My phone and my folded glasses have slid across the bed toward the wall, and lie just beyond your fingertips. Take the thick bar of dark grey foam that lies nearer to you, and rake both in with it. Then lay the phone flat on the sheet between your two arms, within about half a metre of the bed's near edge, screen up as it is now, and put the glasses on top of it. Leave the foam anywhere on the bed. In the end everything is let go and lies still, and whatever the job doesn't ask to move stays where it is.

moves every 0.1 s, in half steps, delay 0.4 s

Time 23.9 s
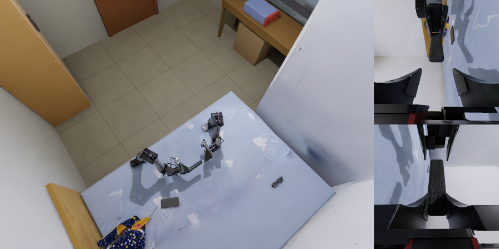C564 R509969368593500537500400500036 L539970387418501442500600502087

L482498486
L464494475
L449498465
L453508457508494500500
L463518455512490500500
L467522453512488500500
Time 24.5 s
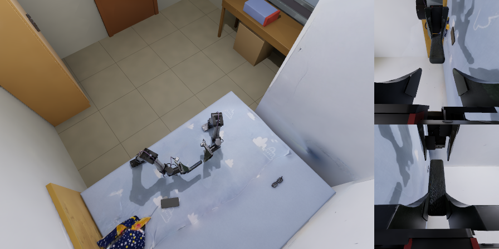C564 R509969368593500537500400500037 L535968387417500445500600500087

L485524464512488500500
L502526476512488500500
L514522484510488500500
L514518488510490500500
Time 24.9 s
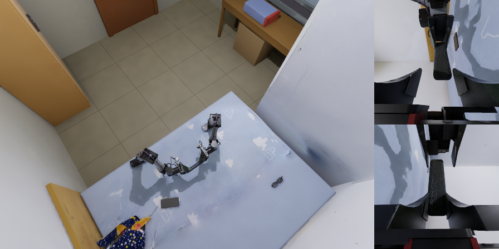C564 R509969368593500537500400500037 L525966382415499447500600498087

L512518490510490500460
L512518490508492500460
L510514492508494500460
R500506500 L508504494502496500460
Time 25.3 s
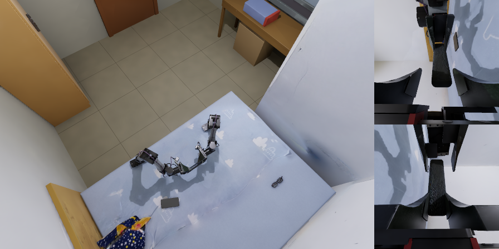C564 R509969368593500537500400500037 L523967380416500446500600499087

R500506502 L506500496500496500460
R500504502 L504498496500496500465
R500504500 L504498496500496500465
R500504502 L506498496500496500465
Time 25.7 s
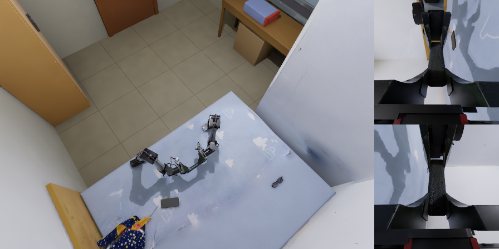C564 R509969368593499537499400500037 L524969379417502444501600503037

R500504502 L506498498
L504498498
hold
hold
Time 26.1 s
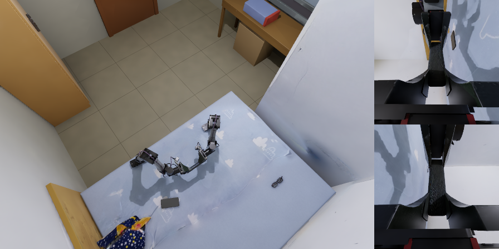C564 R509969367593499537500400500037 L524969379417502444501600503037

hold
hold
hold
hold
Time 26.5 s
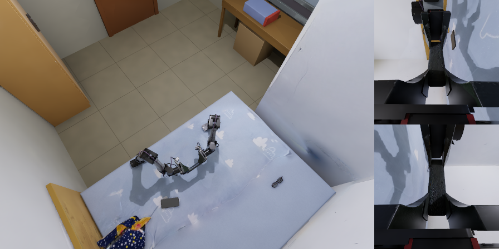C564 R509969367593500536500400499036 L524969379418502443501600503037

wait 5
R500502500500498502540
R500502500498498502540
R500502500500500500540
R500492502500500498514 L494496506498506500490
R500488500500500496510 L492496508498508500490
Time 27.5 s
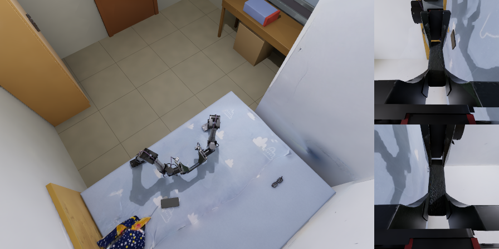C564 R509970367593500536500400499040 L524969379418503443501600503037

R500488500 L492496508498508500490
R500488500 L492496508498506500490
R500488500 L492496508498506500490
R500488500 L492496506498506500490
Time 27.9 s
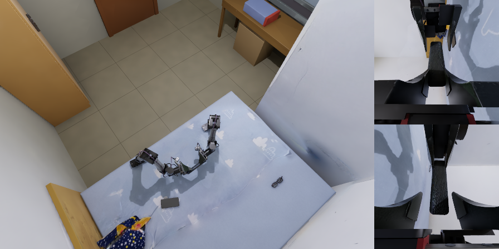C564 R509971367593502536502400499086 L525970378420503440501600503037

R466488487 L494498506
R432488473 L496496504
R399498444514512512500 L554496495502484500490
R389494426524524524500 L610496488504468500490
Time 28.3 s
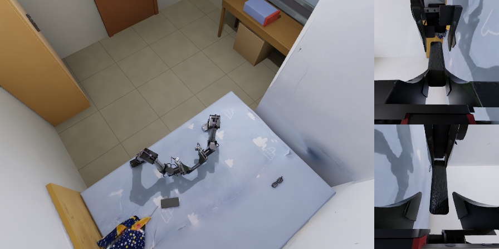C564 R509971367593502536502400499086 L525970378419503441501600503037

R407498424537534537500 L658496483508452500490
R425524427551540551500 L670500481510448500490
R437558429563544565500 L668508481514446500490
R437576421569550571500 L668518481518444500490
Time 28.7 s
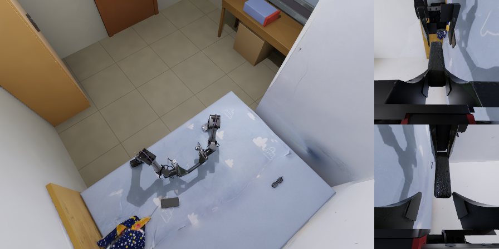C564 R497971358596504529506400495086 L531969378421502438501600503037

R436570413567556573500 L670522483520442500490
R428564415567558571500 L672520481520442500490
R423564421567558573500 L676514479518442500490
R417564425567558573500 L680504475514442498490
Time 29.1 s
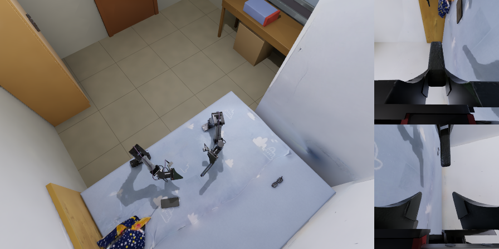C564 R487971346597521512523407471086 L558966374440503420500600505037

R415570430569558573500 L682500475512442496490
R409586438573558575500 L680506475514442496490
R403590446575558577500 L682518477516440498490
R399582452575558575500 L684532477520440500490
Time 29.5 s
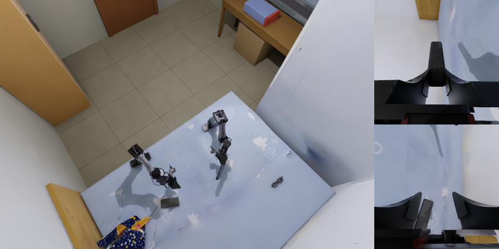C564 R481973330589546495534427441086 L585967372464510407496599512037

R401574454571556573500 L686544481522440502490
R401574458571554573500 L688546483522438502490
R423584471561544561500 L688542485522438502490
R442592485551532549500 L688542487522438502490
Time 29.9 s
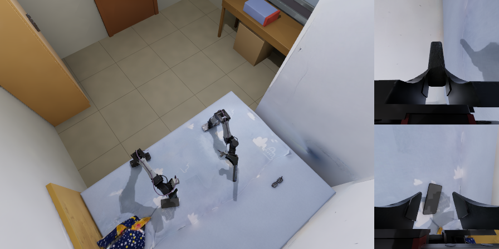C564 R473981315568572490531459414086 L612962368491511401494599511036

R460590505539520535500 L688542489522438504490
R478582506528510523500 L688544493522436504490
R482552510520506516500 L688550497524436506490
R482528512516504512500 L686554501524436506490
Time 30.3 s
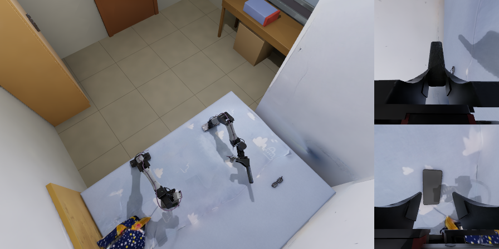C564 R467990301547588494516485402086 L640962364519516403491599514036

R480512516512504510500 L680562501522438508490
R480508516512504510500 L674572503522440510490
R478512518512502510500 L640600495522452512490
R478512518512502510500 L608626490520464512490
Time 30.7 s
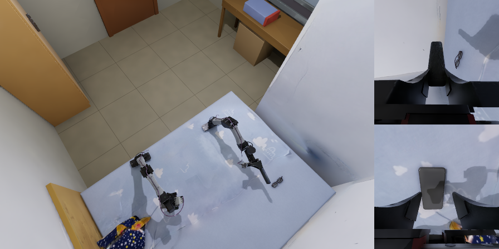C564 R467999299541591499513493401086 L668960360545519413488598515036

R480514516512502510500 L574646485520476514490
R484512514510502508500 L554650479518484512490
R488508508506502504500 L534620491516488512490
R492504506 L518584504512490510490
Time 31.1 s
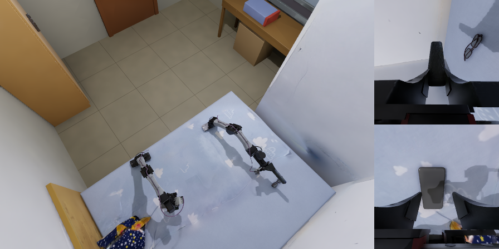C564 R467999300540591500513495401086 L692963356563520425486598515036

L508552512510490508490
L508530512506490502490
L510526510504492500490
L510524510504492500490
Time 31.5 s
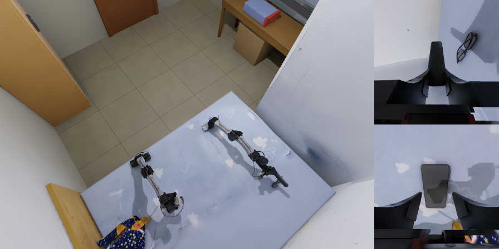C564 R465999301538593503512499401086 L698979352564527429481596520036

L508524508504494500490
R502496500 L506526506504494502490
R504492496 L504526504
R504492496 L500520502
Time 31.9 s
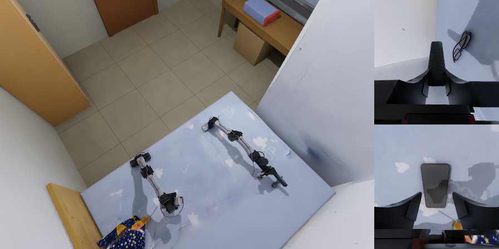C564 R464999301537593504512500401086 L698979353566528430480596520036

R504492496 L498510500
R504492496
R504492496
R504492496
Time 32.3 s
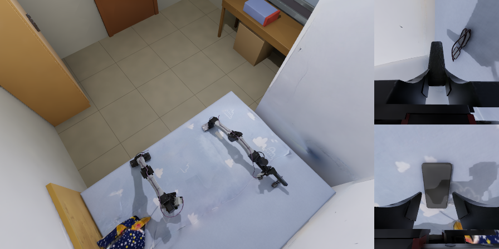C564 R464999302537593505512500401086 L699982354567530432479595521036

R504492498
R502492498
R502492498
R502492498
R502492498
R502492498
R502492498
R502494498
R502496500
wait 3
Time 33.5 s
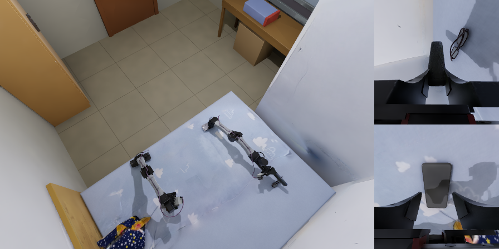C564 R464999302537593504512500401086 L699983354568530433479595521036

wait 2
L500496500
L500494500
L500494500
L500490498
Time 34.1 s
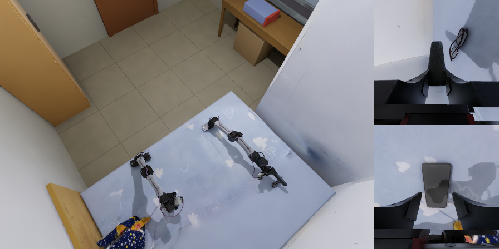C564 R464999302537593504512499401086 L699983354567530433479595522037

L502490498
L500488498
L502510498496502496490
L504534496494502496490
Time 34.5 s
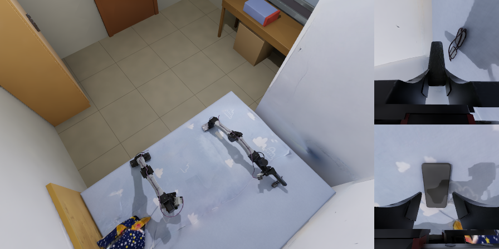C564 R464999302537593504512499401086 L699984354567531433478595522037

L504558498496502496490
L502564498496502498490
L500580500500502502490
L498598504506502506490
L496610504508504510490
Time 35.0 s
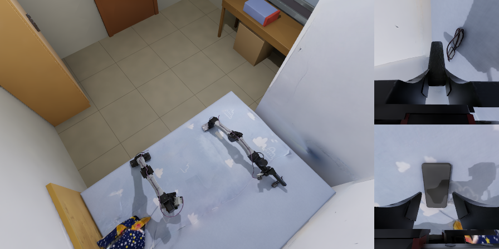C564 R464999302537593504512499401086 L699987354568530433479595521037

L494614506510504512490
L494600506510502510490
L492596508512502512490
L484592516514502514490
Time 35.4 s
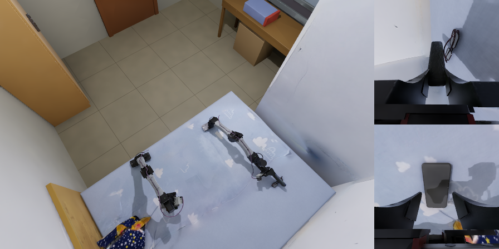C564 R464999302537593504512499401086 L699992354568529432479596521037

L478590526514502516490
L467586537518502520490
L457578545524502524490
L449576555528502527490
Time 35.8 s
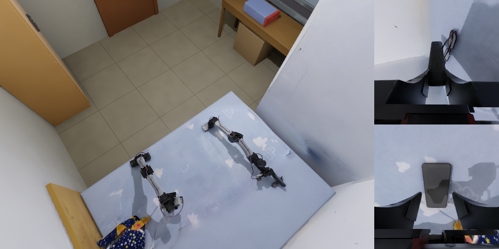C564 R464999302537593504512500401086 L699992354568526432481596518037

L443576559528502527490
L433572569529502529490
L425572575531502529490
L415568584531502531490
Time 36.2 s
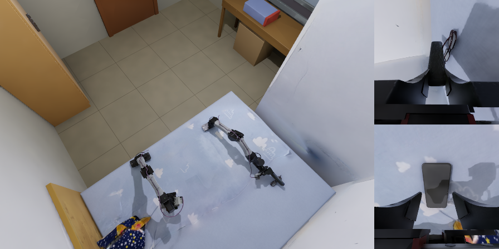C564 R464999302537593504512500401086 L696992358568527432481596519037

L410564588531500529490
L408562594531500529490
L406560594529500529490
L404554594526500528490
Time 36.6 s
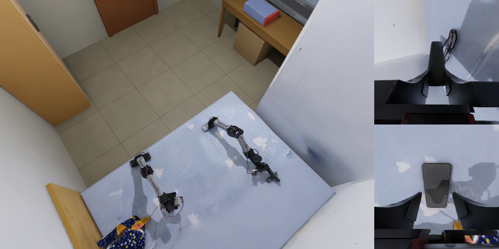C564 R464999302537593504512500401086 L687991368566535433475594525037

L402550594526500528490
L404544592524500526490
L406538592522500524490
L404536592518500518490
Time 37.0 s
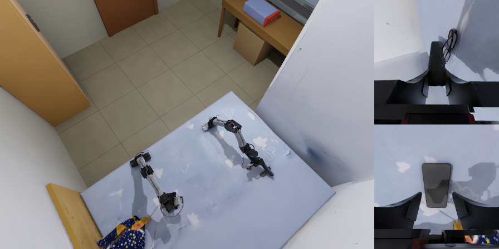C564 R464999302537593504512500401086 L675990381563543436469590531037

L404534594516500516490
L402536594514500514490
L404538596512498512490
L404538598512498512490
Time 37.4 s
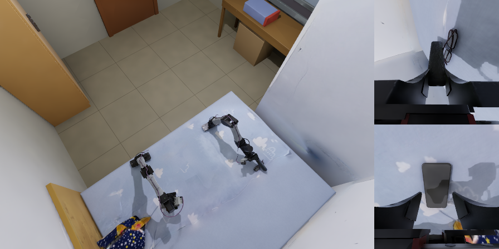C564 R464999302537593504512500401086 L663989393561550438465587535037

L404538600512496512490
L406540602514496512490
L406540602514496512490
L410540600514496512490
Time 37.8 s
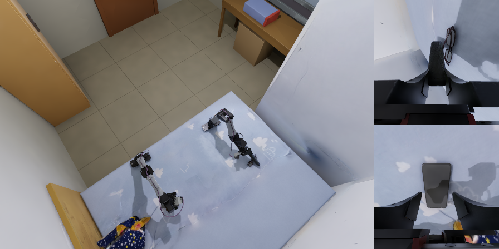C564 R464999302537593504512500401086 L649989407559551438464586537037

L414540596516496512490
L431536577514498510490
L447534561512498510490
L475500532510498506490
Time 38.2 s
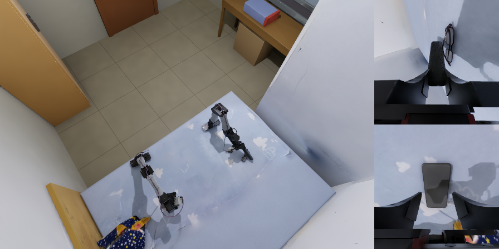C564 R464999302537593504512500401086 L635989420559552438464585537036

L494464512506496504490
L508432498504496500490
L520404484498498496490
L514430488
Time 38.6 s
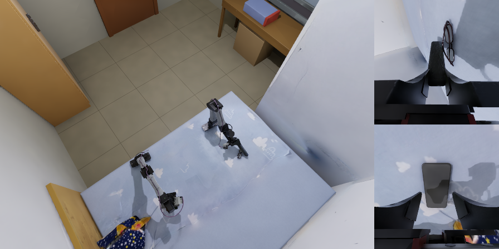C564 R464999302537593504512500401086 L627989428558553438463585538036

L506470500
L496502508508498504490
L498504508508498502490
L500498504
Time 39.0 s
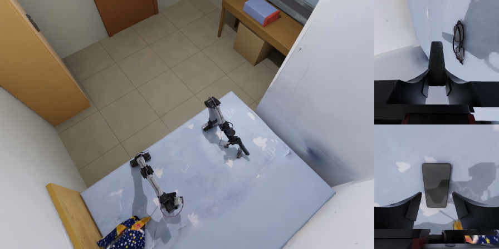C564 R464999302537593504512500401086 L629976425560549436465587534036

L504494504
L504492502
L504490500
L504488498
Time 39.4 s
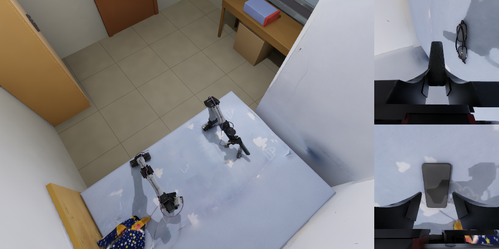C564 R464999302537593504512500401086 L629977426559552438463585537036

L502492498
L500494498
hold
hold
